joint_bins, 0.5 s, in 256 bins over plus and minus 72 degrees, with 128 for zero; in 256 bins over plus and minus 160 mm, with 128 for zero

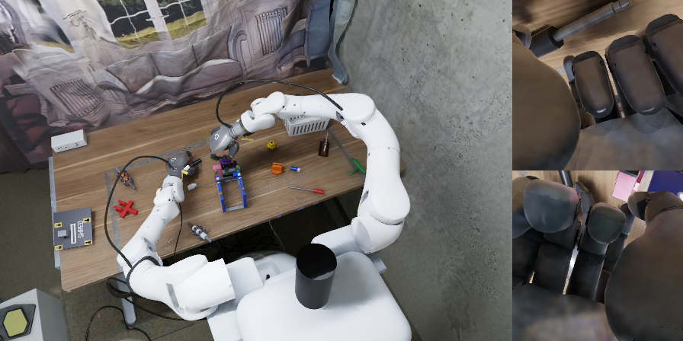R joints 43 -32 -118 -79 -13 29 11, 557 30 171, 7 -9 -99, -55 -83 4, 0, tips -40 -162 224, -40 -166 224, -8 -128 156, 13 -124 144, 20 -139 139. L joints 16 39 68 -71 11 11 11, 691 140 21, 23 -38 -90, 96 26 13, 38, tips -56 149 226, -55 195 226, -16 144 139, 0 148 130, 17 150 127. Camera -195 170 1238, 52 -19 -83, -34 -94 0

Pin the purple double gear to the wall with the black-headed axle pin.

128 128 128 128 128 128 128 0 128 128 128 128 128 128 128 128 128 128 128 128 128 128 128 127 123 129 136 129 125 130 103 128 128 128 128 128 128 128 128 128 128 128 128 128 128 128
